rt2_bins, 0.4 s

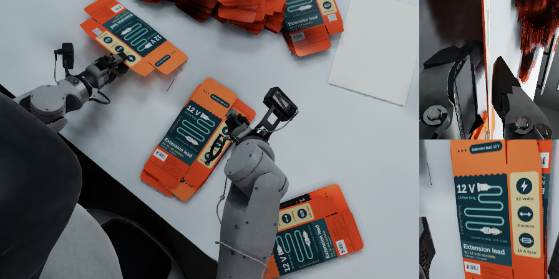R 472 -74 184, 47 41 -78, 0 -88 -47, 79. L 452 298 58, 92 -3 -40, 40 -1 92, 4. Camera 194 -196 1210, 19 15 -97, 62 -78 0

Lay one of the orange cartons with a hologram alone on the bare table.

0 128 127 128 128 128 128 86 126 128 109 130 155 128 192
